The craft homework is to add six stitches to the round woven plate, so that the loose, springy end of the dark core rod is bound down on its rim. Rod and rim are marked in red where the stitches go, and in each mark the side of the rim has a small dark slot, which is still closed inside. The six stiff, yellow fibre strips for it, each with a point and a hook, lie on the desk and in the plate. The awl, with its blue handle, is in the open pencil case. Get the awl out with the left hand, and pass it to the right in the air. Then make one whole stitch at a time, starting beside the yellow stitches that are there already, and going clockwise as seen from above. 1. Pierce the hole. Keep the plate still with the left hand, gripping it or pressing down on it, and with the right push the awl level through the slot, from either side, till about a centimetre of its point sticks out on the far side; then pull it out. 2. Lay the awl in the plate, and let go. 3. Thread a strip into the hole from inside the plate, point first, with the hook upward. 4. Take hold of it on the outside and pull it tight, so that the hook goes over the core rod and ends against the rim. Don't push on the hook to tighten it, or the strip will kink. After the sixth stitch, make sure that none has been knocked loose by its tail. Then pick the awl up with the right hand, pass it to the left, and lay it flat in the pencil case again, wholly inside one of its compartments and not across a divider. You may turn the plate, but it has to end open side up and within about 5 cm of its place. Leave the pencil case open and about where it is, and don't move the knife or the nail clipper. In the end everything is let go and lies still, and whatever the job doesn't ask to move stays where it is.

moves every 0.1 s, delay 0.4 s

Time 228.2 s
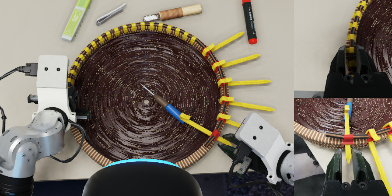C569 R530707309431557544554500584011e575668246 L458708336503567574600500497014e440688266

R502502498501499502494
R505503496502499505494
R512503492505499509494
R517504490507499512494
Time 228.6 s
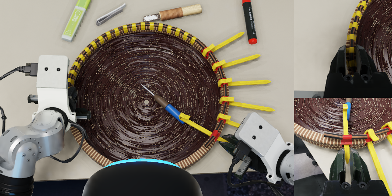C569 R530708310431557545554499584007e575669245 L458708336503567574600500497014e440688266

R522503488507500509494
R523503487504499505494
R518501491502500502494
R515501493
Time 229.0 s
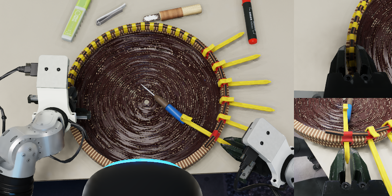C569 R531708308426549546553500585007e574670243 L458708336503567574600500497014e440688266

R513500493
R512500493
R508499496
R507499496
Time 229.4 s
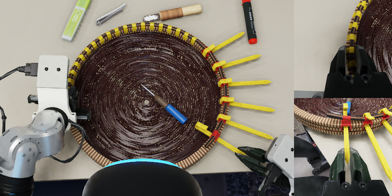C569 R538709305423541548552500585007e572671239 L458708336503567574600500497014e440688266

R508499496
R509499496
R507499497
R507499497
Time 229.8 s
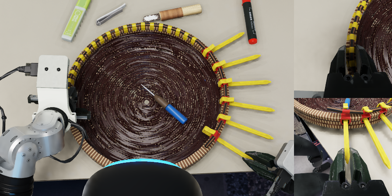C569 R541709303423541548553500585007e572670237 L458708336503567574600500497014e440688266

R507499497
R506499498
R505499499
R503499500
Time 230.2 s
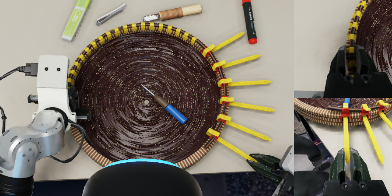C569 R543709301422541548553500585007e572670237 L458708336503567574600500497014e440688266

R502499500
R502499500
R502499500
hold
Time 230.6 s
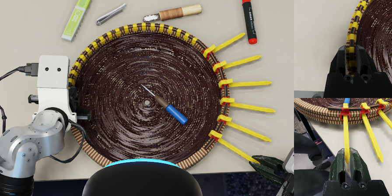C569 R544709301422541548553500585007e572670236 L458708336503567574600500496014e440688266

hold
hold
R501499500501500500520
R500500500501500500520
R500500500500499500515
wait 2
